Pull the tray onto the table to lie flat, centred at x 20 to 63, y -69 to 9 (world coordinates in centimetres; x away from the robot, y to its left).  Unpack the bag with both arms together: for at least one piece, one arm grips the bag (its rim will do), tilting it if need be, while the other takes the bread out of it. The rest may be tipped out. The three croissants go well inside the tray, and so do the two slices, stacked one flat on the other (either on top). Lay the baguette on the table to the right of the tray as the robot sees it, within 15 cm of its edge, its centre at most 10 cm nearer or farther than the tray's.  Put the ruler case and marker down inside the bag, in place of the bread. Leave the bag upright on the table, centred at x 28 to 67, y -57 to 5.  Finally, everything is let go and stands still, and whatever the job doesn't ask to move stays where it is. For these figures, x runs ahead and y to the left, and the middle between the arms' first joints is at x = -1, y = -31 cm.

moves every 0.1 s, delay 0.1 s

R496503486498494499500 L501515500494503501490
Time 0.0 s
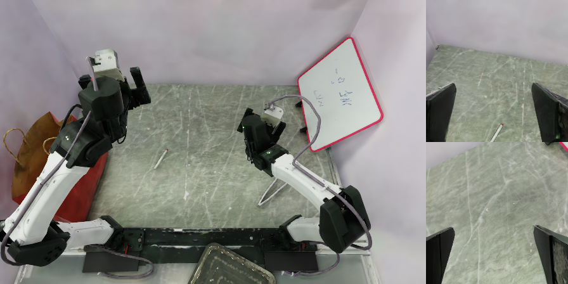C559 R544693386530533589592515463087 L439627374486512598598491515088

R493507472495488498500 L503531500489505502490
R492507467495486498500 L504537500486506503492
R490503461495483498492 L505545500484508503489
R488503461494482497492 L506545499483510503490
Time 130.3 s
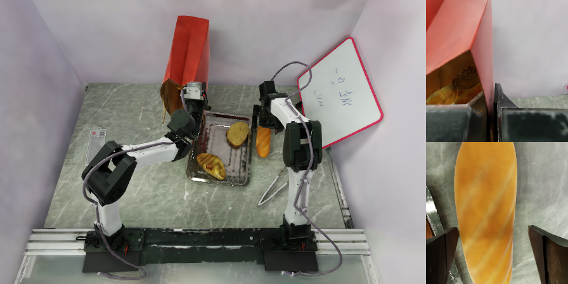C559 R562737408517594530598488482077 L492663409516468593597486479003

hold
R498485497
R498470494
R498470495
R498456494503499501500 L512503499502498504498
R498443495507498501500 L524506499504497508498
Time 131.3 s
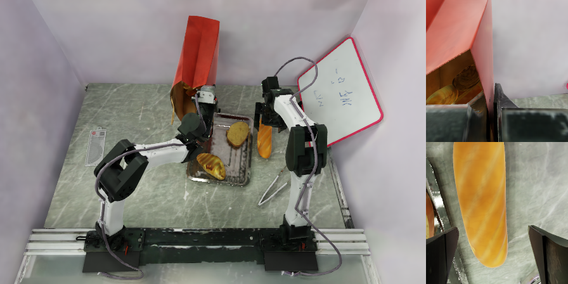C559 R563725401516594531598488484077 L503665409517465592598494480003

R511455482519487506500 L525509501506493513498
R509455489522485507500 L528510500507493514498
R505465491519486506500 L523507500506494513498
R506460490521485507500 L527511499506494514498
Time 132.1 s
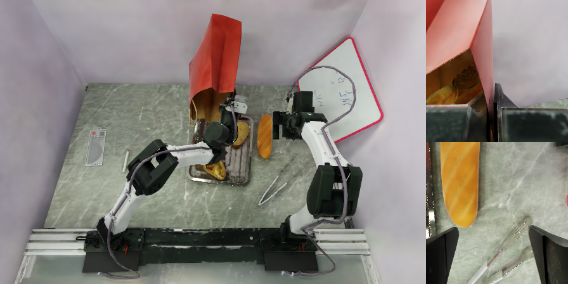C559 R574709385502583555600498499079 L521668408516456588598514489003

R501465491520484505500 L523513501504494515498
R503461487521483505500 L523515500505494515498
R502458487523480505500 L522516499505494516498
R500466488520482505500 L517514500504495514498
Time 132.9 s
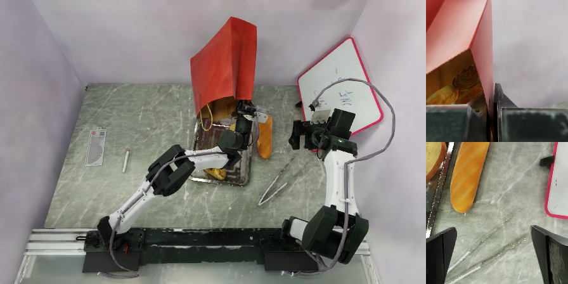C559 R585694372485563576599504516082 L531673407515449584596529500003

R494463478521477505500 L516515498505498514498
R492470479517479505500 L514512498505499513498
R493469477517480505505 L515512497505499513498
R488469479517479505505 L515513497505500513498
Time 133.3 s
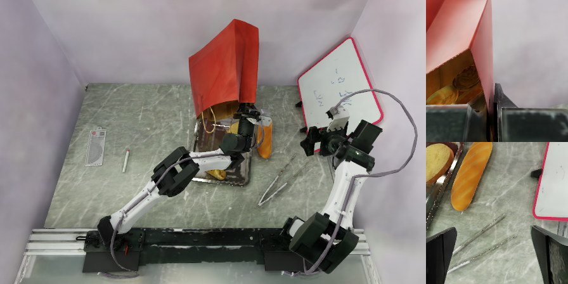C559 R589688365474551582596504528085 L532675407515446583594534505003

R488466479518479505500 L516511497506500513498
R490466484517482503500 L516511498505501512498
R485468493515484502500 L517512498506501513498
R482474499512487501500 L518513497507500514498
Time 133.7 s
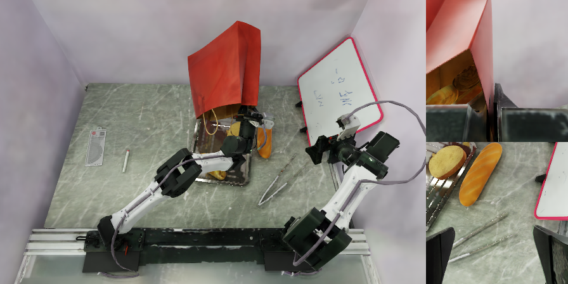C559 R590684360466544583593504536086 L534676406515444581593537508003

R484479500509490502500 L518514497508500513498
R487480501508492501500 L518515497508500513498
R488481501507493501500 L517514497507500513498
R490480502507494501500 L515511497507501512498
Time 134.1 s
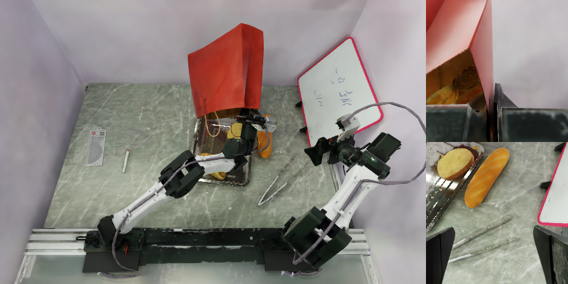C559 R588683360462541583591503540086 L535679406516439578591540513003

R491482502507495501500 L514508497507501511498
R492486501505496502500 L514507497507501510498
R494493500503497502500 L514508498507501510498
R496495500 L514511499506501510498
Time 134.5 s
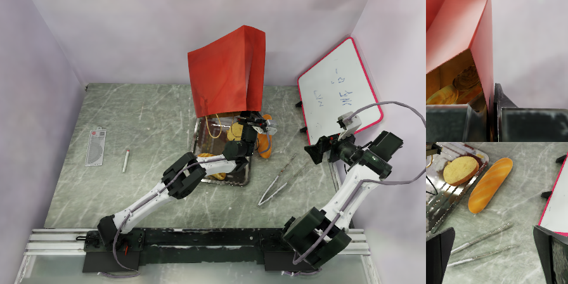C559 R587679361458537583590503544086 L536679405515435574590540516003

R498498500 L514511499506501511498
L514510499506501511498
L513508499506501510498
L512506500506502510498
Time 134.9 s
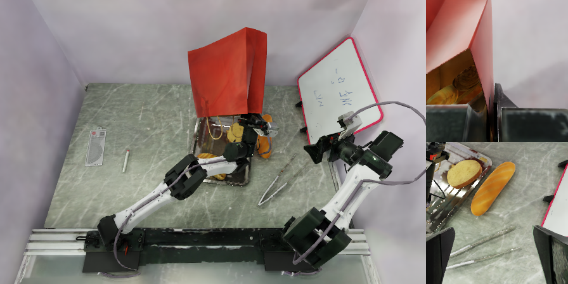C559 R586679361458536583590503544086 L537680405516432571590540519003

L511505500505502509498
L511504500505502509498
L510504500506502508498
L509504501506502508498
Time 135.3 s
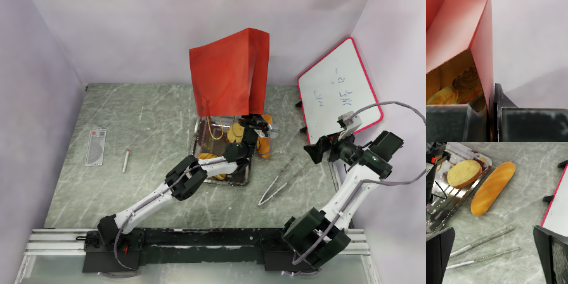C559 R586679361458536583590502544086 L538678404517430569590540519003

L509506501506502509498
L508506502506501509498
L507504502506501508498
L506503501506501507498
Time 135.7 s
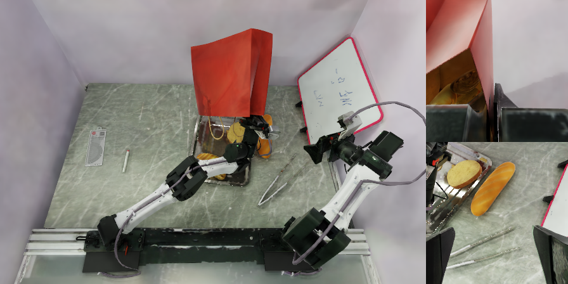C559 R586679361458536583590502544086 L539678403518427566590540519003

L506505502505501507498
L506506503504501507498
L505507503503501507498
L504508504502500507498
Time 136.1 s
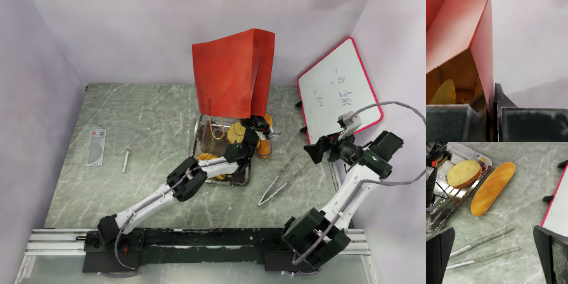C559 R586679361458536583590502544086 L540677402519425563590540519003

L503510505501500507498
L502512506499499505498
L502513506498499504498
L503513505497500503498
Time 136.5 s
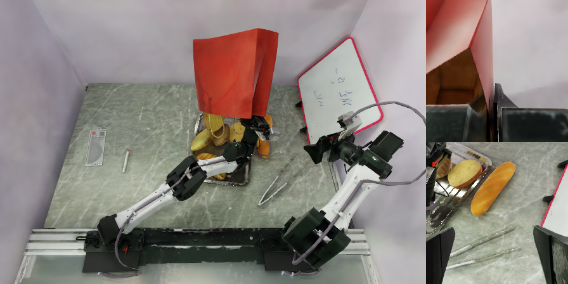C559 R586679361458536583590502544086 L540676403522424561588542521003

L504511503497500503498
L503507502497500502498
L502502501
L502499501
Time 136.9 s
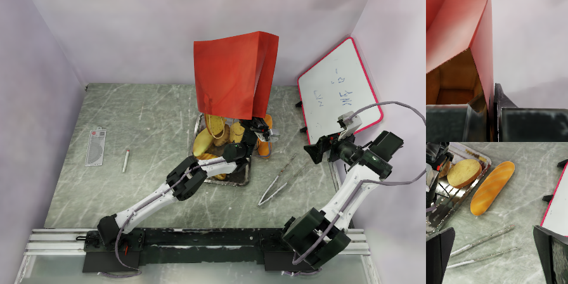C559 R586679361458536583590502544086 L540680403524425562587545520003

L501497501
L501496501
L500496501
L499495500
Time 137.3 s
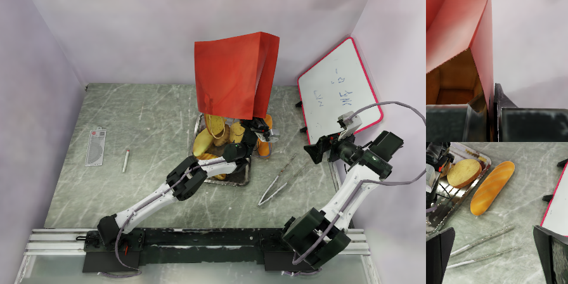C559 R586679361458536583590502544086 L541681404525426563586546520003

L498494500
L498494500
L498494500
L498493499
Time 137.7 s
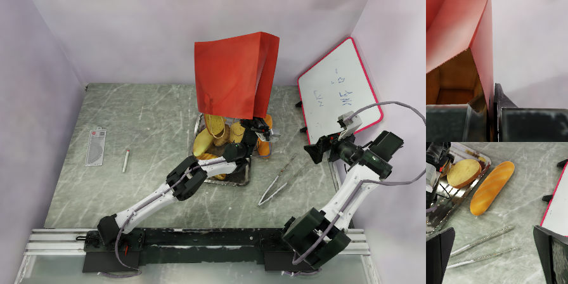C559 R586679361458536583590502544086 L541681404525427564586547520003

L498493499
L498493499
L498493499
L499491498503501499498
L500489498504502500498
L501487497505502500498
L502487497506503502498
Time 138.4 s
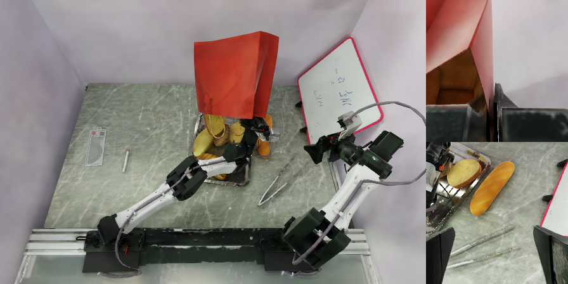C559 R586679361458536583590502544086 L541680404525426563586546520003

L502485497507503502498
L503486497507503503498
L502485498507503503498
L502484497507503503498
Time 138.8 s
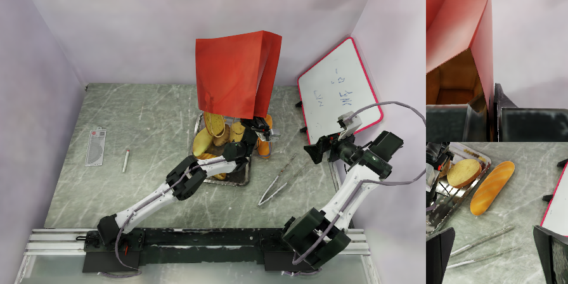C559 R586679361458536583590502544086 L541679404527425560586546520003

L502484497507503503498
L502483497507503503498
L502482497507503503498
L502481497507503503498
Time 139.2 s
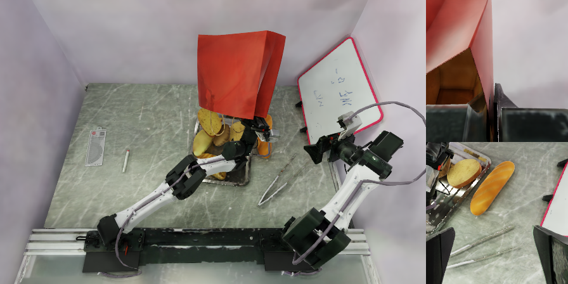C559 R586679361458536583590502544086 L542677403530423556585548520003

L501482497506503502498
L500483497505502502498
L500484498504501501498
L500486498504501501498
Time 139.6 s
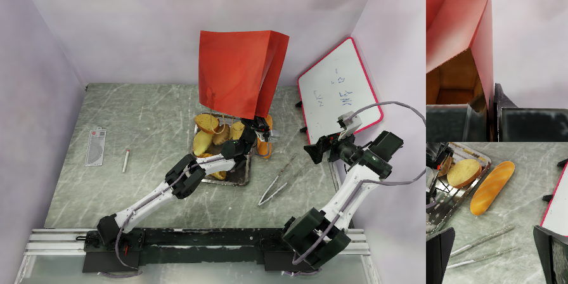C559 R586679361458536583590502544086 L542676403532422554585548520003

L500489499503501501498
L499490499
L499490499
L499492499
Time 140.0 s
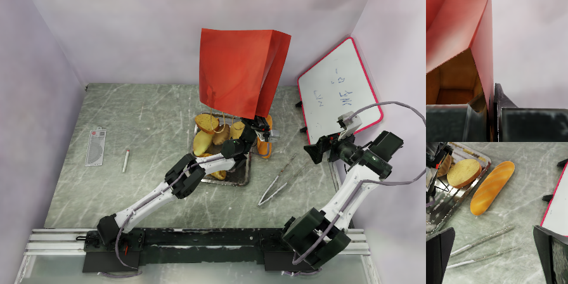C559 R586679361458536583590502544086 L542674403533421552585548520003

L500496499
hold
L501506501
L501506501
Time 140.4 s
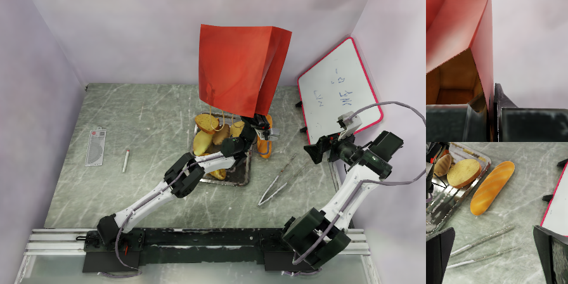C559 R586679361458536583590502544086 L542672402533420550586548520003

L501506501
L501506501
L501506501
L501505501
L501504501
L500503501
L500503500
